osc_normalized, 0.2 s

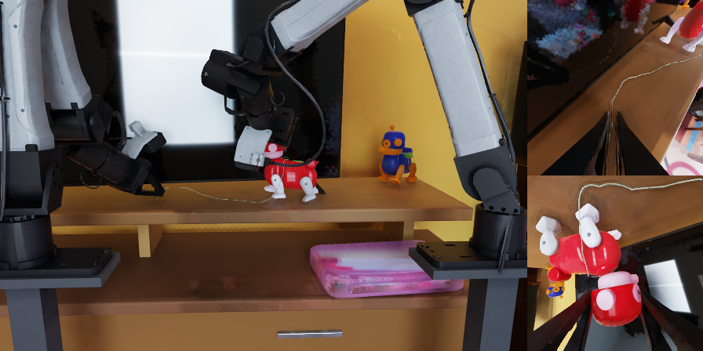R 334 -25 122, 76 -21 -62, 35 93 12, 61. L 327 212 27, 57 -58 -58, -71 -70 1, 11. Camera -516 31 232, 98 -5 -21, -5 -100 0

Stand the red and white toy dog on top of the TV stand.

[0.005, 0.019, -0.018, -0.039, 0.007, 0.001, 0.57, -0.001, -0.004, 0.001, 0.000, -0.003, -0.004, 0.41]
